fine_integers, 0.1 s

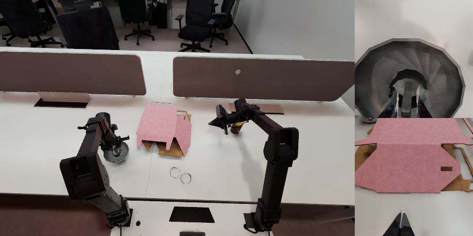R 442 -112 125, 6 88 -47, 100 -7 0, 0. L 286 394 88, 9 3 -100, 30 -95 0, 20. Camera -100 75 817, 64 0 -77, 2 -100 2
44154,-11172,12478,-16272,-15128,-9678,0,28573,39357,8844,-30840,-4744,-1515,1962

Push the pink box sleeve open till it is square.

44160,-11036,12285,-16275,-15130,-9662,0,28562,39331,8934,-30844,-4745,-1491,2157
